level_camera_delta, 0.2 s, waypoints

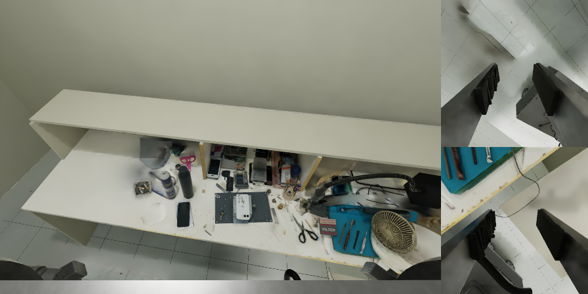R 623 982 151, 24 94 25, 72 0 -69, 46. L -583 987 137, -5 100 7, 83 0 56, 37. Base. Camera 1114, 0 75 66, 100 0 0

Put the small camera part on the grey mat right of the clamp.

R500500500500500500499 L500500500500500500499 B500497489
